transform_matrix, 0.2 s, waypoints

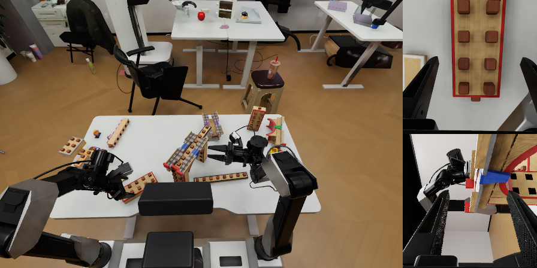R 310 -115 191, 17 98 -1, 3 -1 -100, 58. L 229 228 71, 26 -41 -87, -85 -53 0, 84. Camera -86 -54 804, 62 -4 -78, -4 -100 1
right matrix: 0.985 0.030 0.173 0.310 -0.172 -0.014 0.985 -0.115 0.032 -0.999 -0.008 0.191; gripper: 0.058
left matrix: 0.464 -0.845 0.265 0.229 -0.738 -0.535 -0.412 0.228 0.490 -0.004 -0.872 0.071; gripper: 0.084

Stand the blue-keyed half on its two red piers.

right matrix: 0.987 0.017 0.159 0.312 -0.159 -0.010 0.987 -0.112 0.018 -1.000 -0.008 0.180
left matrix: 0.464 -0.845 0.265 0.229 -0.738 -0.534 -0.412 0.228 0.490 -0.005 -0.872 0.070
